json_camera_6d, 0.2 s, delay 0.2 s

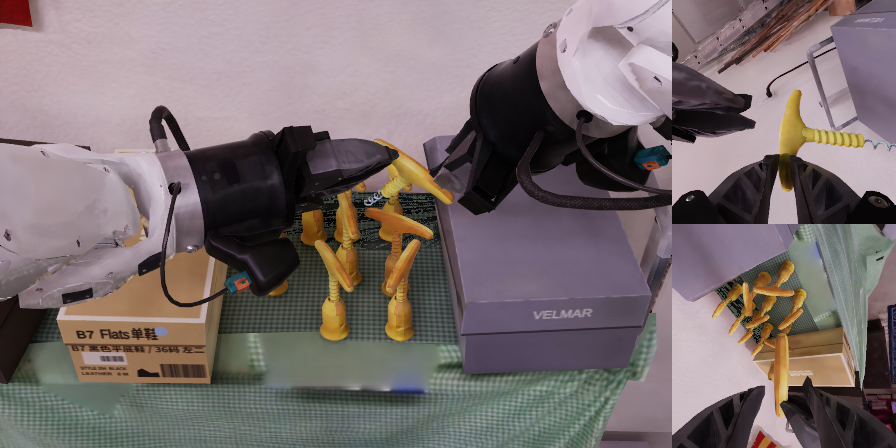R 84 -53 618, -39 24 89, -47 77 -42, 34. L 36 -54 651, 91 -21 35, -27 35 90, 14. Camera 728, -2 -72 -70
{"right": {"position": [0.084, -0.053, 0.618], "rotation": [0.789, 0.584, 0.190, -0.472, 0.774, -0.422], "gripper": 0.034}, "left": {"position": [0.036, -0.054, 0.651], "rotation": [0.313, 0.913, -0.263, -0.268, 0.350, 0.898], "gripper": 0.014}}

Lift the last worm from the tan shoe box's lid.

{"right": {"position": [0.071, -0.045, 0.647], "rotation": [0.772, 0.602, 0.205, -0.487, 0.767, -0.417], "gripper": 0.036}, "left": {"position": [0.036, -0.054, 0.651], "rotation": [0.313, 0.913, -0.263, -0.268, 0.351, 0.897], "gripper": 0.000}}
